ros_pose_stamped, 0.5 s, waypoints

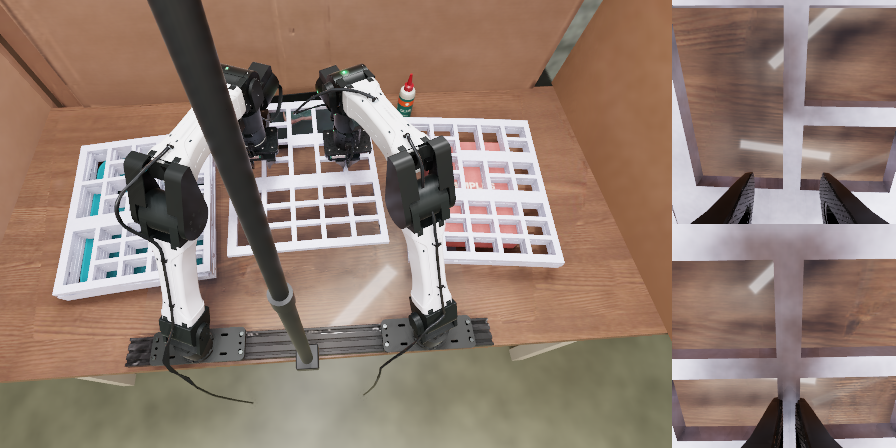R 384 -92 150, 5 0 -100, 4 -100 1, 9. L 378 106 169, 5 1 -100, 3 -100 -1, 35. Camera -162 -45 873, 47 -2 -88, -5 -100 -1
right_pose: {position: {x: 0.3839, y: -0.0917, z: 0.1495}, orientation: {x: 0.999, y: 0.020, z: 0.025, w: 0.003}}
right_gripper: {position: 0.0086}
left_pose: {position: {x: 0.3779, y: 0.1061, z: 0.1690}, orientation: {x: -1.000, y: -0.017, z: -0.025, w: 0.004}}
left_gripper: {position: 0.0348}

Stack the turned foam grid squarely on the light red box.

right_pose: {position: {x: 0.3718, y: -0.2182, z: 0.1434}, orientation: {x: 1.000, y: 0.003, z: 0.026, w: 0.004}}
right_gripper: {position: 0.0000}
left_pose: {position: {x: 0.3684, y: 0.2267, z: 0.1859}, orientation: {x: -0.999, y: -0.024, z: -0.029, w: 0.001}}
left_gripper: {position: 0.0344}
